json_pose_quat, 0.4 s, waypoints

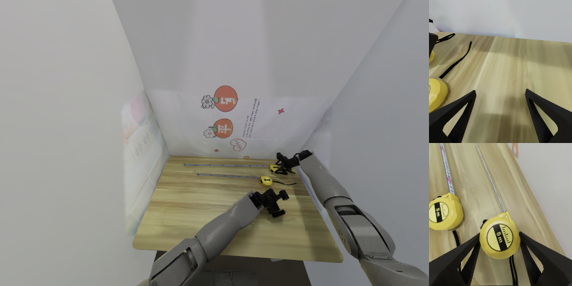R 693 -387 36, 20 53 -83, 92 -39 -3, 69. L 445 -312 44, 13 -81 -57, -99 -16 -1, 89. Base. Camera 158 61 800, 72 0 -69, 0 -100 0
{"right": {"position": [0.693, -0.387, 0.036], "rotation": [0.174, -0.801, -0.522, -0.236], "gripper": 0.069}, "left": {"position": [0.445, -0.312, 0.044], "rotation": [0.298, 0.672, -0.577, 0.356], "gripper": 0.089}, "base": [0.000, 0.000, 0.000]}

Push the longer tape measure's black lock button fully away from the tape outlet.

{"right": {"position": [0.696, -0.387, 0.029], "gripper": 0.028}, "left": {"position": [0.446, -0.312, 0.044], "rotation": [0.299, 0.670, -0.576, 0.359]}}
